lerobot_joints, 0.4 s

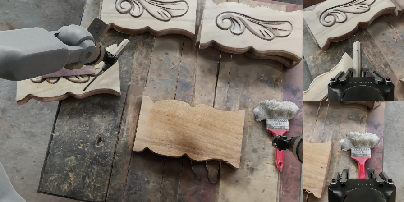R joints 66 6 -123 123 118 -42 37, 389 -348 90, 34 5 -94, 13 -99 0, 47. L joints -50 -55 124 -94 -128 22 -8, 566 199 73, 35 -17 -92, -45 -89 0, 24. Camera 88 -11 1183, 30 5 -95, 17 -98 0
{"right_j1.pos": 65.7, "right_j2.pos": 5.9, "right_j3.pos": -123.5, "right_j4.pos": 122.7, "right_j5.pos": 118.1, "right_j6.pos": -41.5, "right_j7.pos": 37.1, "right_grip.pos": 46, "left_j1.pos": -50.0, "left_j2.pos": -55.4, "left_j3.pos": 123.7, "left_j4.pos": -94.4, "left_j5.pos": -128.3, "left_j6.pos": 22.5, "left_j7.pos": -8.4, "left_grip.pos": 24}

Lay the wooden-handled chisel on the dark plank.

{"right_j1.pos": 65.7, "right_j2.pos": 5.9, "right_j3.pos": -123.5, "right_j4.pos": 122.7, "right_j5.pos": 118.1, "right_j6.pos": -41.5, "right_j7.pos": 37.1, "right_grip.pos": 47, "left_j1.pos": -52.9, "left_j2.pos": -53.7, "left_j3.pos": 125.9, "left_j4.pos": -95.8, "left_j5.pos": -118.7, "left_j6.pos": 23.6, "left_j7.pos": -0.1, "left_grip.pos": 0}
